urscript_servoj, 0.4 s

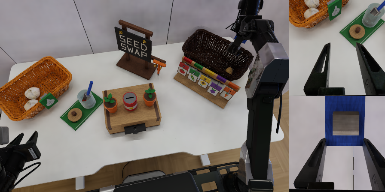R joints -12 150 -142 36 -28 -156, 574 -545 192, 54 -60 -60, 75 66 1, 54. L joints 1 64 -22 -8 0 -1, 254 328 214, 85 -1 -53, -1 -100 1, 39. Camera 45 7 757, 46 -9 -89, -18 -98 0
servoj([-0.2169, 2.6101, -2.4853, 0.6286, -0.4851, -2.7304]) # right
rq_move(116) # right
servoj([0.0132, 1.1154, -0.3904, -0.1479, -0.0069, -0.0112]) # left
rq_move(153) # left

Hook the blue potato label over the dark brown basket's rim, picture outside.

servoj([-0.2224, 2.5742, -2.2788, 0.4382, -0.4875, -2.7564]) # right
rq_move(223) # right
rq_move(152) # left
